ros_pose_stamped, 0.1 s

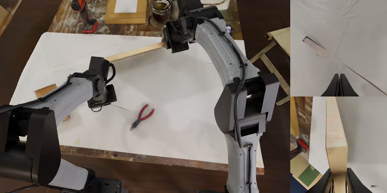R 515 16 179, 38 48 -79, -77 -31 -56, 17. L 320 240 49, 26 12 -96, 37 -93 -2, 3. Camera 5 -3 721, 45 11 -88, 11 -99 -7
right_pose: {position: {x: 0.5149, y: 0.0162, z: 0.1795}, orientation: {x: -0.810, y: 0.491, z: -0.040, w: 0.320}}
right_gripper: {position: 0.0171}
left_pose: {position: {x: 0.3197, y: 0.2396, z: 0.0493}, orientation: {x: -0.972, y: -0.185, z: -0.139, w: 0.036}}
left_gripper: {position: 0.0031}

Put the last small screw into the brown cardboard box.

right_pose: {position: {x: 0.5151, y: 0.0161, z: 0.1793}, orientation: {x: -0.810, y: 0.490, z: -0.041, w: 0.319}}
right_gripper: {position: 0.0135}
left_pose: {position: {x: 0.2973, y: 0.2682, z: 0.0730}, orientation: {x: -0.972, y: -0.191, z: -0.138, w: 0.025}}
left_gripper: {position: 0.0000}
